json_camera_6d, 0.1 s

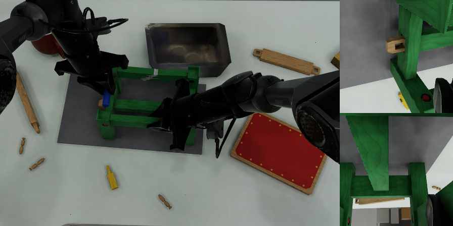R -30 20 937, -70 24 68, -8 91 -40, 14. L -126 -52 929, 31 55 77, 94 -6 -33, 13. Camera 955, 0 -40 -92
{"right": {"position": [-0.030, 0.020, 0.937], "rotation": [0.712, 0.334, 0.618, -0.081, 0.913, -0.400], "gripper": 0.014}, "left": {"position": [-0.126, -0.052, 0.929], "rotation": [0.141, -0.831, 0.537, 0.941, -0.056, -0.333], "gripper": 0.013}}

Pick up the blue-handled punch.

{"right": {"position": [-0.027, 0.021, 0.939], "rotation": [0.716, 0.335, 0.612, -0.081, 0.911, -0.404], "gripper": 0.000}, "left": {"position": [-0.127, -0.059, 0.928], "rotation": [0.135, -0.841, 0.524, 0.938, -0.062, -0.340], "gripper": 0.000}}
